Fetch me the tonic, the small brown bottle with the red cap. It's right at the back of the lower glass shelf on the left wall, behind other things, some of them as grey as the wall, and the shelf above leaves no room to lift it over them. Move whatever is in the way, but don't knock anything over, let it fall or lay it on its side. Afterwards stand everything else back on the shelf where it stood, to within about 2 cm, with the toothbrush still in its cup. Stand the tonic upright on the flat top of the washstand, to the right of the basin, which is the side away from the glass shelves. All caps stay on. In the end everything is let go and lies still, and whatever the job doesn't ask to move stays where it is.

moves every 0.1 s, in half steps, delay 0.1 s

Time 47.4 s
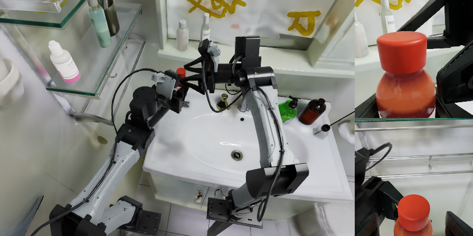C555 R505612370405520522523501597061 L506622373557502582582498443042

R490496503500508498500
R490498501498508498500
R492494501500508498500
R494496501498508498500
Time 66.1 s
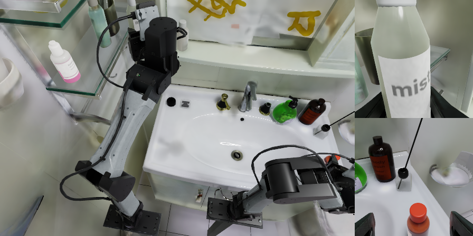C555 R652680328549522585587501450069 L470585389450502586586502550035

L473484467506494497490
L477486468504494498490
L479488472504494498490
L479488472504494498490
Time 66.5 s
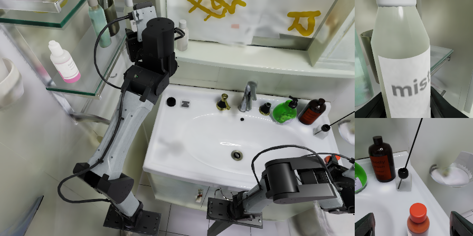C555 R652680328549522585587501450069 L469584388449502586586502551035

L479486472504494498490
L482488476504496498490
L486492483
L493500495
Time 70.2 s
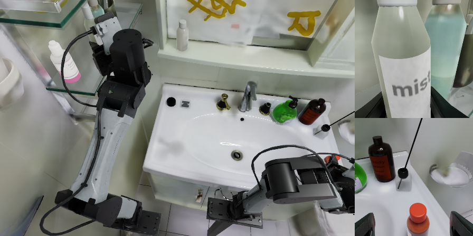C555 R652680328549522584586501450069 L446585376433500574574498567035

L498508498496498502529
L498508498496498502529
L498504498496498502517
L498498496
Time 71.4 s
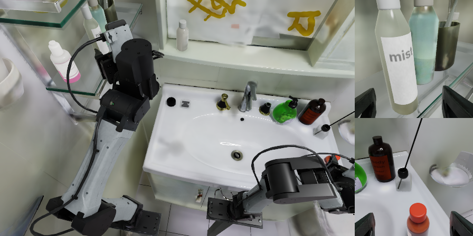C555 R652680328549522584586501450069 L458585368442501582582500558063

L555500487502508500500
L553506503500506500500
L562514522500508500500
L565518528500508500500
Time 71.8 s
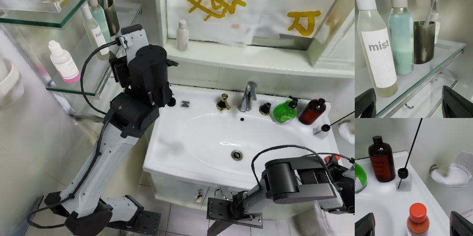C555 R652680328549522584586501450069 L466585367447500585585500553063

L568530536498510500500
L566538540498512500500
L571542547500514500500
L558534536500514500500
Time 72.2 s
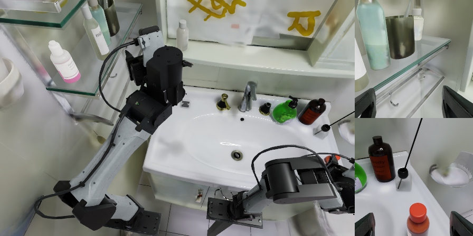C555 R652680328549522584586501450069 L475590373450500587587499550063

L560538540498518502500
L565538546500522500500
L574548555500524500500
L565542546496520502500
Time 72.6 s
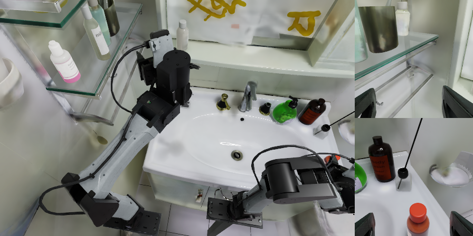C555 R652680328549522584586501450069 L481594378455499589589498545063

L561544548496522502505
L559540552500524500505
L568548562500526500500
L553542549498520502500
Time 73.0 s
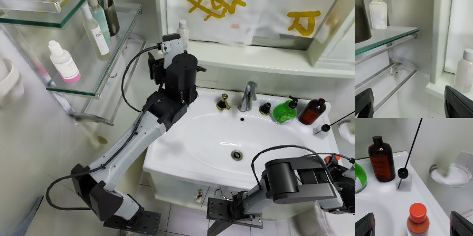C555 R652680328549522584586501450069 L490601386464499593593499536067

L551546553496520502500
L550542555500522500500
L555550567500524500500
L549546553496520502500
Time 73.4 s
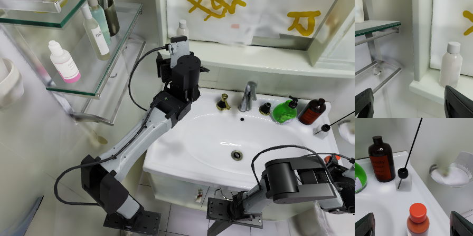C555 R652680328549522584586501450069 L495608394472499596596498528067

L550548555496520502500
L548544560500520500500
L549550570500522500500
L544546554496518502500
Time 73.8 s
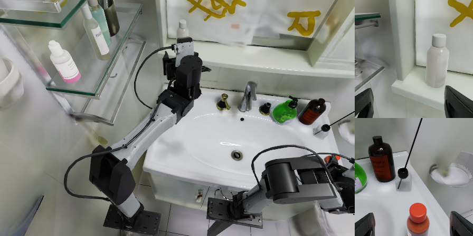C555 R652680328549522584586501450069 L500613401478500597597499522067

L540542554496518502500
L535528553500516498500
L532524557502516498500
L531510545504514498500
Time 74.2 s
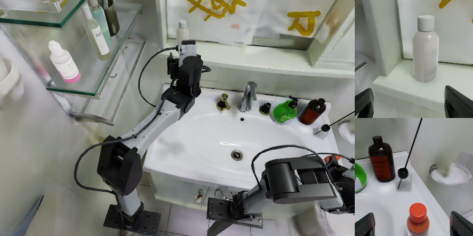C555 R652680328549522584586501450069 L504622409484503599599502516067

L526490538506512495500
L519478534507510493500
L515476533507508493500
L515484531506508495500
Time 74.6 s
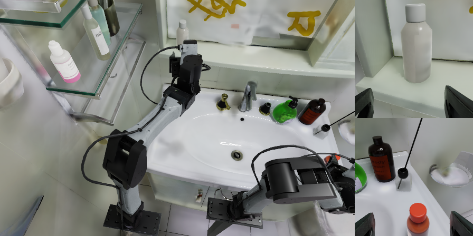C555 R652680328549522584586501450069 L506625415487504599599502513067

L517486528506508495500
L516484523506508495500
L512482521506506495500
L512480523506506495500
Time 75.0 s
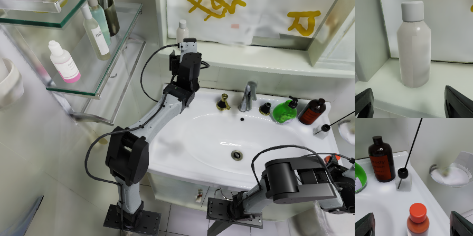C555 R652680328549522584586501450069 L506626418489504599599502511067

L511480525506504495500
L512482519506504495500
L513486513504504496500
L513486509504504496500
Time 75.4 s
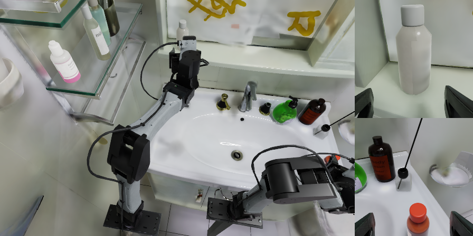C555 R652680328549522584586501450069 L506625420489503599599501511067

L511484509506504495500
L511484509506504497500
L511486509504504498500
L509488507
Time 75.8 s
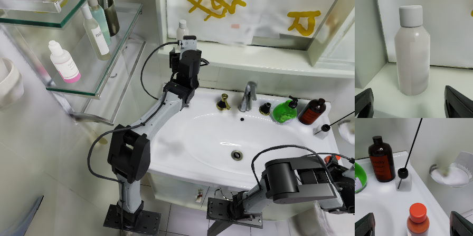C555 R652680328549522584586501450069 L506625421490503599600501510067

L506490503
L502496502
hold
hold
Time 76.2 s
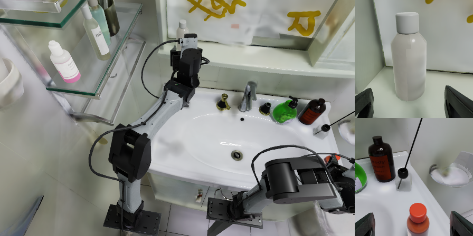C555 R652680328549522584586501450069 L507623421491502600600500509067

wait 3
L499498510
L498498520
L496500541500500500506
L495504553498500500506
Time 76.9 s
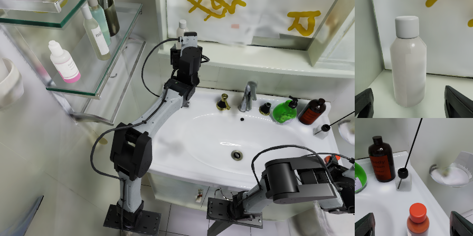C555 R652680328549522584586501450069 L507622424491501600600499509069

L496510561
L498510560
L499508552
L500506542
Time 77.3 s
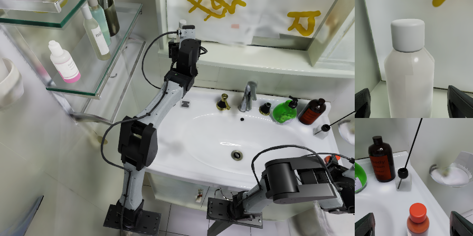C555 R652680328549522584586501450069 L506623435490501600600500510073

L501504528
L502502520
L503504510
L503506506
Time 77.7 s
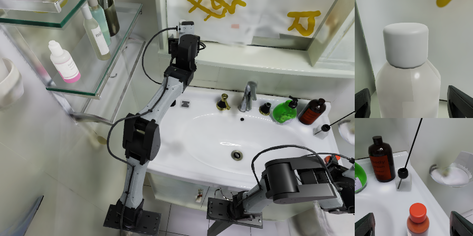C555 R652680328549522584586501450069 L506622439491501600600499509073

L502508504
L500510504
L500512502
L500512502
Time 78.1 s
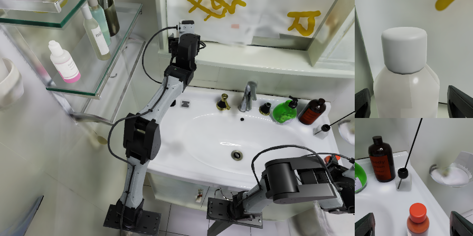C555 R652680328549522584586501450069 L506622440491500600600499509073

L500512502498500500460
L500512502498500500460
L500512504498500500481
L500512504498500500488
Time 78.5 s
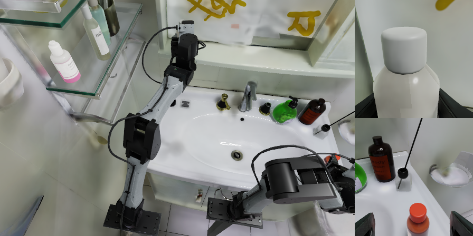C555 R652680328549522584586501450069 L506622440491500600600499509046

L500510504498500500488
L500510504498500500488
L500500504
L500490502
L496478484498498500490
L493466467
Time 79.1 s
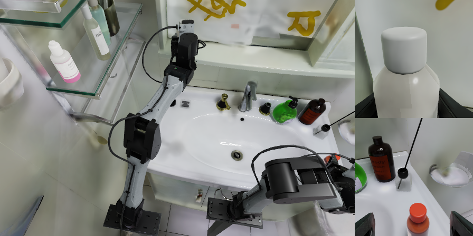C555 R652680328549522584586501450069 L506622440491502600600500509046

L486446439500492500490
L477426412500488500490
L465402387504482500490
L461376369510478497490
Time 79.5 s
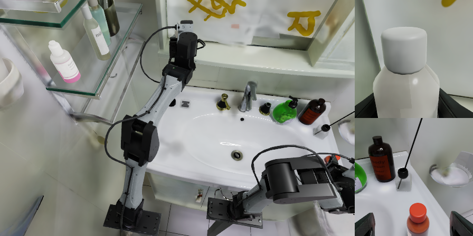C555 R652680328549522584586501450069 L504621435489507599599502511046

L467382393514482495490
L457374388518480494490
L448384383512476495490
L443386367510472497490
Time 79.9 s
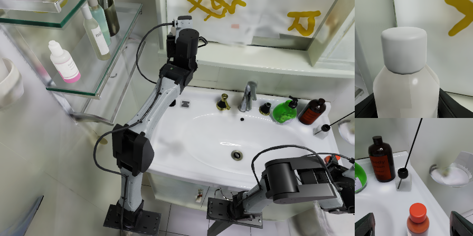C555 R652680328549522584586501450069 L499609421480506598598504520046

L455396392514478495490
L446388385515476492490
L443402389512476495490
L445400387512476495490
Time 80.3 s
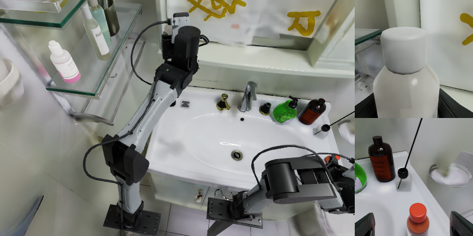C555 R652680328549522584586501450069 L495602410472506596596505528046

L453404406515482492490
L446396403519482490490
L454412416517486490490
L451412406515484492490
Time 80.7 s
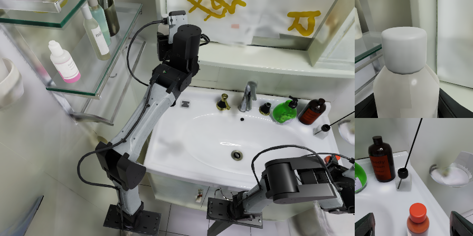C555 R652680328549522584586501450069 L491596402465505593593506535046

L443410395515484492490
L436406382515482492490
L442414399515484490490
L452428420515488490490
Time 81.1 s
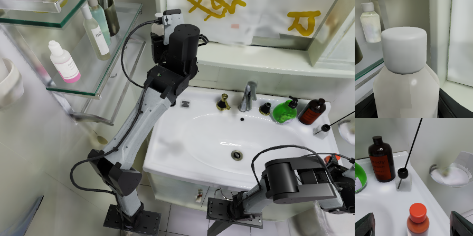C555 R652680328549522584586501450069 L486591393459504591591506540046

L450442421513486493490
L445452407510486495490
L431452388510484495490
L423458387508484495490
